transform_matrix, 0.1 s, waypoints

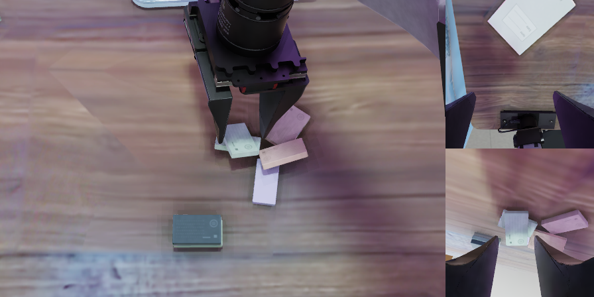R 267 -52 38, -20 14 -97, 21 -96 -18, 40. L 274 359 306, 45 1 -89, 3 -100 0, 87. Camera 0 -28 708, 34 -1 -94, 1 -100 1
right matrix: 0.956 0.212 -0.204 0.267 0.242 -0.960 0.138 -0.052 -0.167 -0.182 -0.969 0.038; gripper: 0.040
left matrix: 0.892 0.035 0.451 0.274 0.033 -0.999 0.013 0.359 0.451 0.003 -0.893 0.306; gripper: 0.087

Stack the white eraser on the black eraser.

right matrix: 0.959 0.201 -0.199 0.266 0.232 -0.962 0.144 -0.052 -0.162 -0.184 -0.969 0.031; gripper: 0.041
left matrix: 0.892 0.034 0.452 0.274 0.032 -0.999 0.013 0.359 0.452 0.003 -0.892 0.307
